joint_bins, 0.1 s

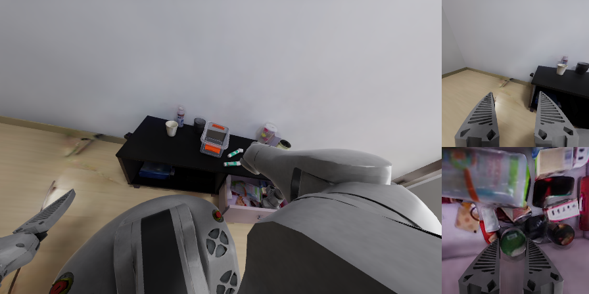R joints 5 -14 128 -82 -146 -8 60, 86 -612 70, -8 0 -100, -55 -83 5, 70. L joints 128 -3 -7 -163 -4 17 -5, 327 259 433, 92 1 -39, 1 -100 0, 119. Base. Head -31 47. Camera 45 -6 873, 56 -50 -66, -43 -86 28

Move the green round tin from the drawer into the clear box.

134 131 123 116 124 131 135 61 128 128 128 128 128 128 128 252 128 128 128 128 128
